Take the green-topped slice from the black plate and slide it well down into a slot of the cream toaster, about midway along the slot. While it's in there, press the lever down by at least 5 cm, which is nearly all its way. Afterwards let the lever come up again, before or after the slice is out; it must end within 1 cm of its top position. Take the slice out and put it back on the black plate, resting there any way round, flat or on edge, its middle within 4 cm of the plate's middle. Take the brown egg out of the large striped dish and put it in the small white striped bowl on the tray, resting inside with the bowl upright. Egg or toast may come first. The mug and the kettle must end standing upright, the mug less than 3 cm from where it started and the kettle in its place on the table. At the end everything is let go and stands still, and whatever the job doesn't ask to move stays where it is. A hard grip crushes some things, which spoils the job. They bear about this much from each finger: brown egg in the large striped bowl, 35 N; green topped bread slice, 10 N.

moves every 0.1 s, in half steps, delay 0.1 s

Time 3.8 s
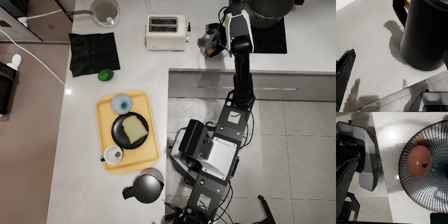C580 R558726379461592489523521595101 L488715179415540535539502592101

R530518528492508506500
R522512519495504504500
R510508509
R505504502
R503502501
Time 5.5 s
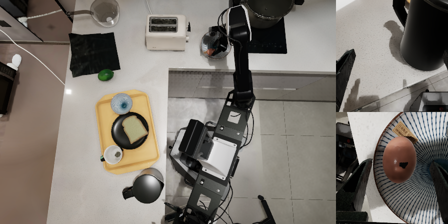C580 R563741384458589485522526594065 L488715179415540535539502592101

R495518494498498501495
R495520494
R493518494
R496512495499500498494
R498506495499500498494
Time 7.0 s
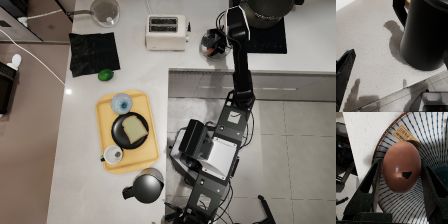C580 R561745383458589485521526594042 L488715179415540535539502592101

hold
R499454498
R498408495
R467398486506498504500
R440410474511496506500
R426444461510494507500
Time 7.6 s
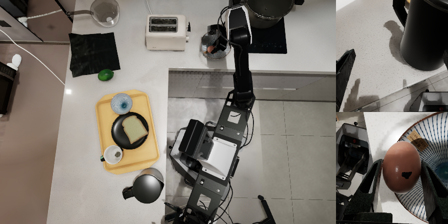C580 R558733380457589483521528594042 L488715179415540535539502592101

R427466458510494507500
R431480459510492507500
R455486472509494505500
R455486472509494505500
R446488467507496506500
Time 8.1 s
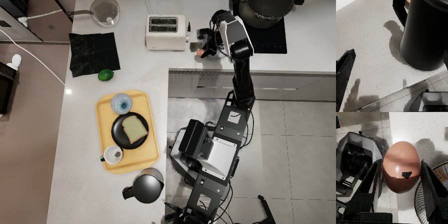C580 R543727371454588485518525595042 L488715179415540535539502592101

R431486459508492507500
R455488472507494506500
R454488470507494506500
R446490467506496504500
R432488456508490507500
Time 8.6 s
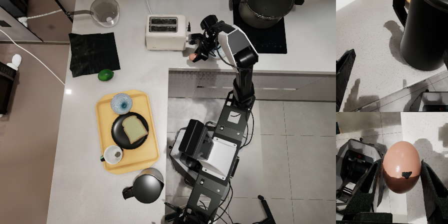C580 R532726364453587487516523596042 L488715179415540535539502592101

R454488470505492506500
R456490469505494506500
R446492467505498506500
R431490459506492508500
R454490470505492506500
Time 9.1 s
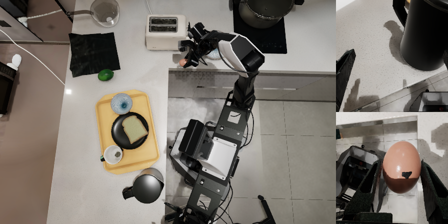C580 R519725356450586489512520597042 L488715179415540535539502592101

R454494470505494506500
R444494468505498506500
R430492457504492509500
R454494470503494507500
R451494474505494506500
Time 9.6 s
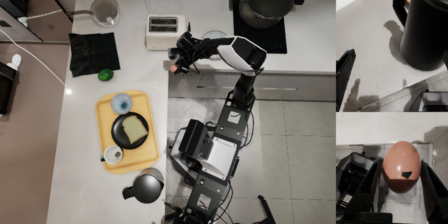C580 R507724348447584490508517598042 L488715179415540535539502592101

R444498468505496506500
R428496458504494509500
R453496473502496505500
R453496473502496505500
R443498471505498506500
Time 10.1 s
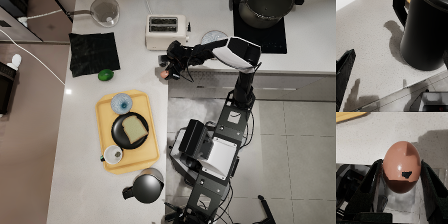C580 R495725341444583491504513599042 L488715179415540535539502592101

R427496458504494509500
R450498472502496505500
R452500471502496505500
R442500469504496505500
R427494460504494509500
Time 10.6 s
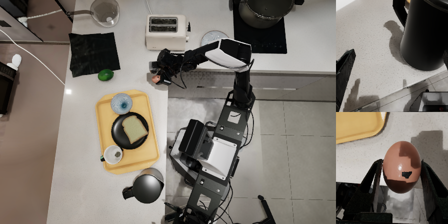C580 R483724334442581493501510600042 L488715179415540535539502592101

R451498474502498505500
R455502472502498504500
R442500469504498505500
R427496460504496509500
R452500471502496505500
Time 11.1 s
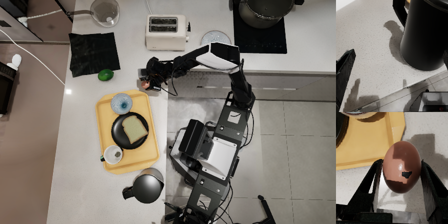C580 R470724326438578494498506600042 L488715179415540535539502592101

R455506472502496504500
R443502471504498505500
R427496460503496507500
R452500471
R453510473502498504500
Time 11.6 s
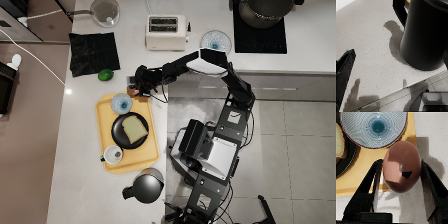C580 R457723318435575494495503600042 L488715179415540535539502592101

R445512470
R433504462502498505500
R452508471
R462514478
R466514482
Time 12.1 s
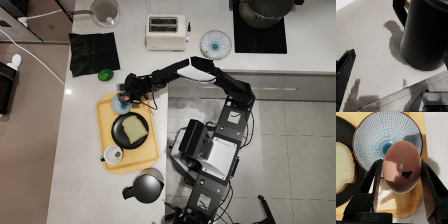C580 R446725311434575495493501600042 L488715179415540535539502592101

R466508482
R471506484
R475504489
R479504492
R482502495
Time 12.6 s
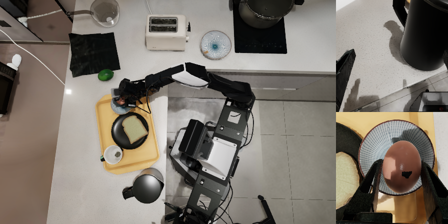C580 R440728307435575495493501600042 L488715179415540535539502592101

R482502495
R482500495
R482500495
R489500496
R494498501
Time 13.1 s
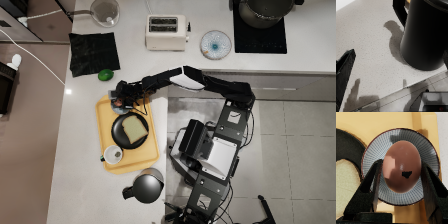C580 R437729305435575495493501600042 L488715179415540535539502592101

R496496502
R495494504
R497492503
R497494503
R497494503
R497494503
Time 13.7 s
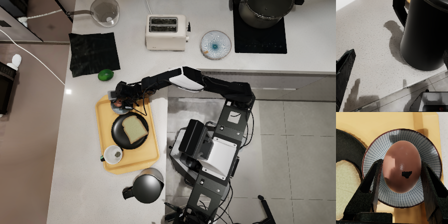C580 R437729305435576495493501600042 L488715179415540535539502592101

R499496503
R499496503
hold
hold
hold
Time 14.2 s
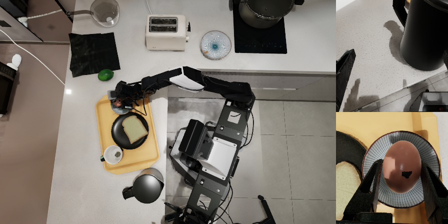C580 R437729305434575495493501600042 L488715179415540535539502592101

R500506500
R499512503
R496516502
R498520501
R498520501
R500520500
R500522500
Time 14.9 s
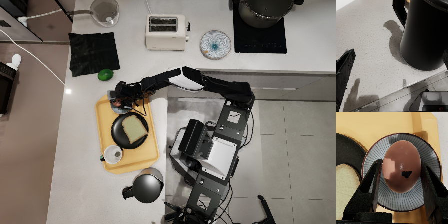C580 R436730305433574495494501600042 L488715179415540535539502592101

R498520501
R498522501501500497500
R499522503
R498520501
R497520503
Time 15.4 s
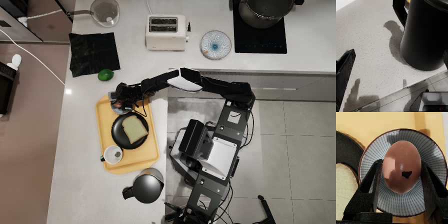C580 R435734305434575495494501600042 L488715179415540535539502592101

R496520502
R498520501501500497500
R498520501
R498520501
R498520501
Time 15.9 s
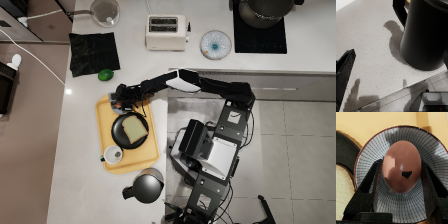C580 R435737305435576495494501600042 L488715179415540535539502592101

R496520502
R498520501501498497500
R498520501
R498520501
R498520501
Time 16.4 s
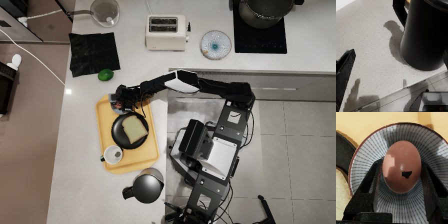C580 R434740305435576495494501600042 L488715179415540535539502592101

R498520501
R498520501499500498500
R498514501
R500510500
R500506500
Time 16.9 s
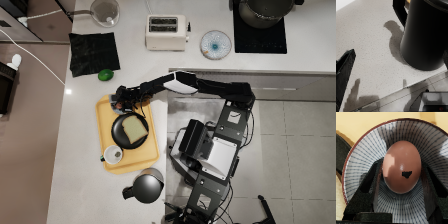C580 R434743305436576495494501600042 L488715179415540535539502592101

hold
hold
hold
R500502500499500498514
R500502500499500498510
R500500500500500500506
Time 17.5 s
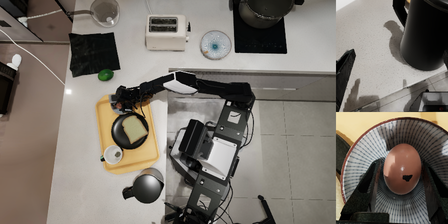C580 R433743305436576495494501600049 L488715179415540535539502592101

hold
R502504499
hold
R513474501
R528446503496500502500
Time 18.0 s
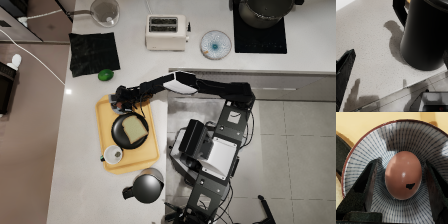C580 R434743305436577495494501600052 L488715179415540535539502592101

R536422502495502502500
R521432502495502504500
R530444500483506506494
R549456496469510503494
R565466497465510500494
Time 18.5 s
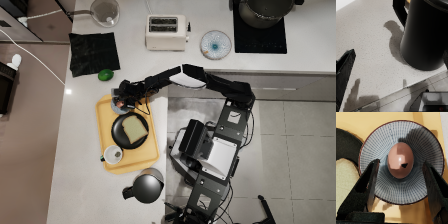C580 R441732305434575490498511599048 L488715179415540535539502592101

R558462503464512503500
R553460507465512505500
R555466506465512505500
R556470503464512503500
R556470503464512503500
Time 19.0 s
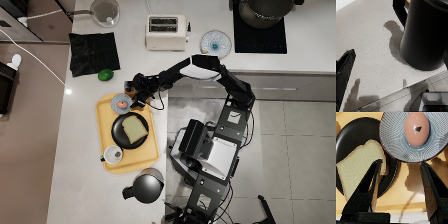C580 R455727304433568472507543590044 L488715179415540535539502592101

R554468504465512505500
R554468502465514505500
R553466500466514502500 L500472500
R552466499464512503500 L502446499
R549460498465512505500 L502426499
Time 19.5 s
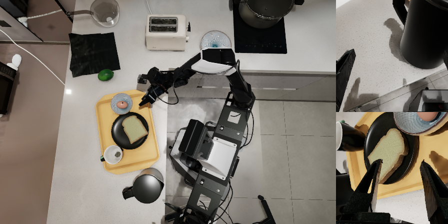C580 R467720304428556459515570570044 L489713179416541535539502592101

R548462498467512504500 L505424498
R530474500480506505500 L504454498
R528472499479506503500 L507452497500500500500
R532464494469510503500 L515448493
R540456491464512503500 L518430492
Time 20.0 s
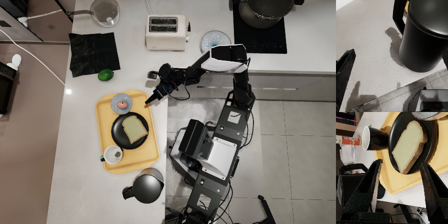C580 R475713303423543453519586547044 L490700178416542535539502592101

R540448491465512505500 L520430491500500500500
R525464493480506505500 L513456494
R512484497 L504480498
R504494498
R501500497
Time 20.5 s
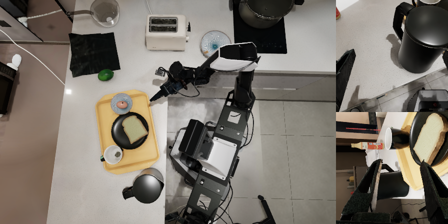C580 R481705302419532451519594530044 L493689177416541535539502592101

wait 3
L498498501
L493494503499502498500
L486488508500504496500
L480480513500506496500
L471474518499506494500
L460470524499508492500
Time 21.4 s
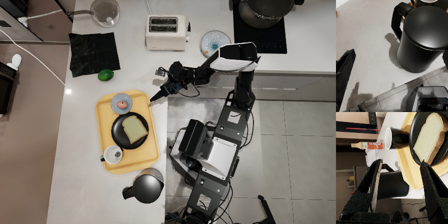C580 R481706302419532451520594529044 L491687178418545536541501591101

L450468531499510492500
L445470538498512490500
L437472546500514489500
L428474554499516487500
L422482566496516486500
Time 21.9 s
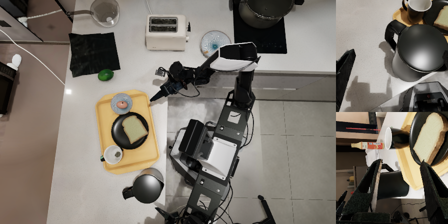C580 R481706302419532451520594529044 L478681186426552542549499587101

L419490578496518486500
L412502583494514487500
L413514594496516486500
L421526612497522484500
L423540613493520485500
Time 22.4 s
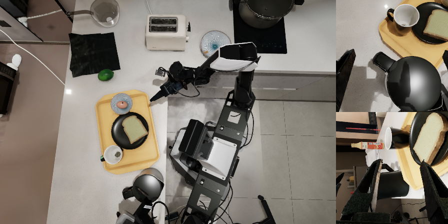C580 R481706302419532451520594529044 L459680206439561550560496580101

L430550623494520487500
L440562630494520487500
L451574631494520487500
L463584633492520488500
L475590630492520488500
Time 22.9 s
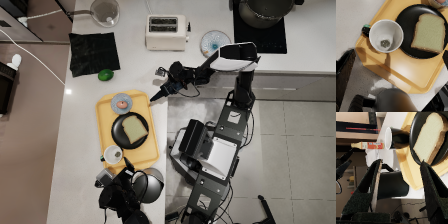C580 R481706302419532451520594529044 L444694235455570555571492569101

L486594627493518490500
L499596621494518492500
L511596613494518492500
L517592602494516492500
L521586591495514494500
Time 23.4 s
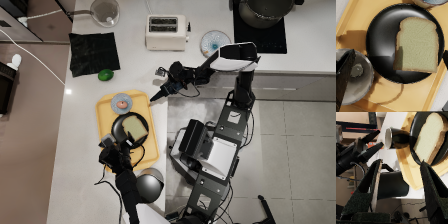C580 R481706302419532451520594529044 L443717262469577556580489559101

L524578579498512495500
L525568566498510496500
L523554551498508496500
L517538538499506498500
L511520524
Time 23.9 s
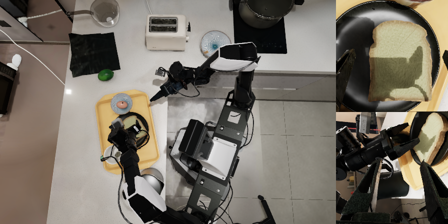C580 R481706302419532451520594529044 L448734278478580556584486552101

L504506514
L501498506
L497494503
L499494503
L499494503
L499494503
L499496503
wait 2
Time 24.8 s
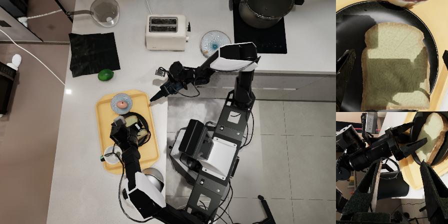C580 R481706302419532451520594529044 L449736280479580556585486551101

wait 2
L495516513
L491530524
L492538526
L495530513
L496522506
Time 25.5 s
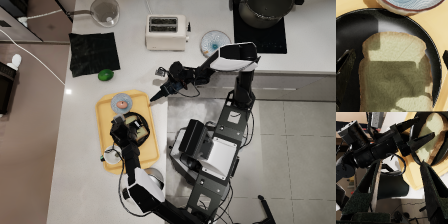C580 R481706302419532451520594529044 L447740284478579557585487551101

L496522502
L498522501
L499524498
L501526497
L499524498
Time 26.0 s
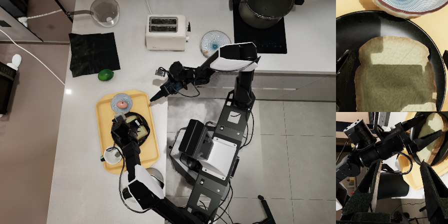C580 R481706302419532451520594529044 L447743285478579557585487551101

L498524496
L498522496
L498516495497500499495
L498510495497500499495
L498506495499498498494
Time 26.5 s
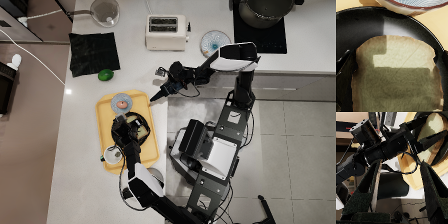C580 R481706302419532451520594529044 L447746286478579557585487551098

L499506494499500498494
L499506494499500498494
L498506495499500498494
L498504496499500498494
L499502498500500500494
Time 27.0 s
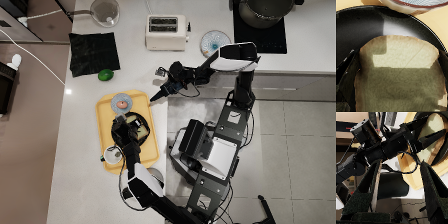C580 R481706302419532451520594529044 L447747285478579557585487551089

L500502500500500500495
hold
hold
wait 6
L500498500500500500495
L500494500500500500495
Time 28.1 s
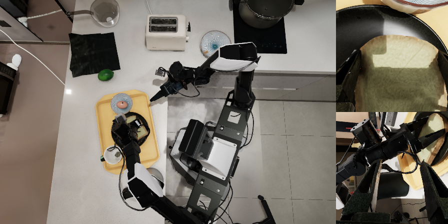C580 R481706302419532451520594529044 L447747285478579557585487551084

L505456502503504501495
L512418503504506500507
L526398515516516502500
L539394529526526504500
L547416527528530503500
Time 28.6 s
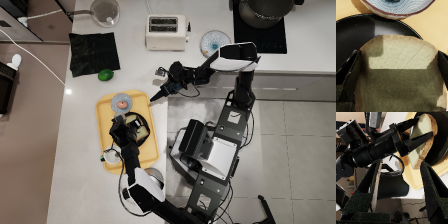C580 R481706302419532451520594529044 L450735286483576562588484544084

L553434525525532502500
L552440523525532502500
L552440523525530502500
L552434523527530501500
L552434523527532501500
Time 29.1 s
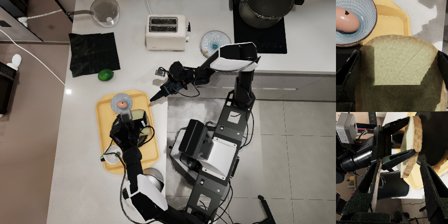C580 R481706302419532451520594529044 L461721292502561579597478515084

L533458514516518502500
L512480508505504502500
L503490503
L503490503
L503492503
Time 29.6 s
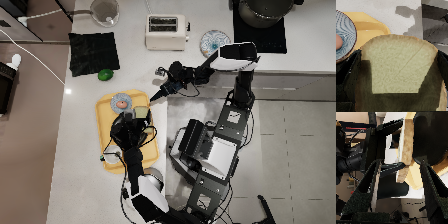C580 R481706302419532451520594529044 L466715294510554583597478502084

L503492503
L503492501
L502494499
hold
hold
hold
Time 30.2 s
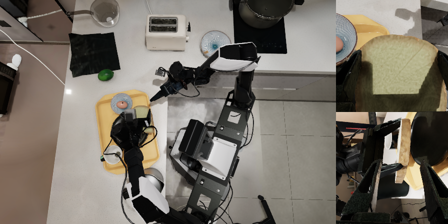C580 R481706302419532451520594529044 L467714294510553584598479502084

hold
R481516487503500497495
R463526475505500496495
R457532469506500493490
R475526478504498494490
R478518481501498497490
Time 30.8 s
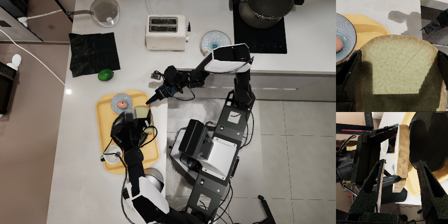C580 R475709299419536453522592532034 L467714294510554584598479502084

R476514485500500500490
R475514483500500500493
R480514485
R484510488
R484508489
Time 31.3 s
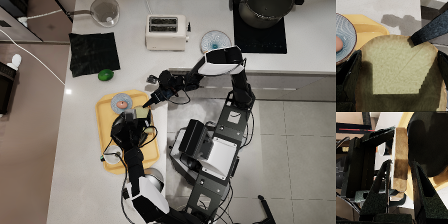C580 R471712296420537453523592532022 L467714294510554584598479502084

R485508491
R485508491
R487508490
R490506493500500500495
R496502495500500500495
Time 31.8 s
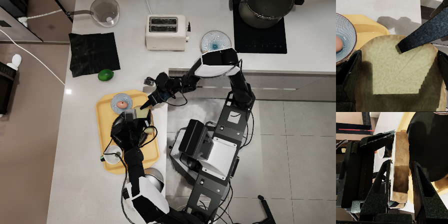C580 R468714294420537453523592532021 L467714294510554584598479502084

R497500499500500500490
R499500498500500500491
R500500500500500500493
hold
hold
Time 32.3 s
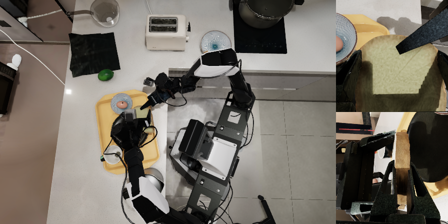C580 R468714294420537452523592532009 L467714294510554584598479502084

hold
hold
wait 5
L500500500500502500518
L500500500500502500518
L498502501500500500511
